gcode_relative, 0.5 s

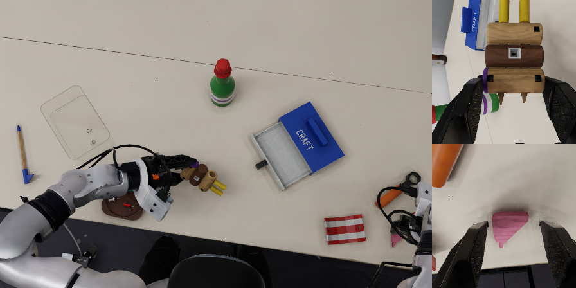R 199 -379 20, -1 -1 -100, -16 -99 1, 47. L 255 91 97, 34 -79 -52, -47 34 -82, 50. Camera 88 7 970, 25 3 -97, 14 -99 0

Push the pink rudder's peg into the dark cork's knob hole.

T1 G91 G1 X-0.6 Y-0.2 Z-5.3 A0.0 B0.0 C0.0 S43.7
T2 G91 G1 X0.0 Y0.0 Z0.0 A0.0 B0.0 C0.0 S8.7
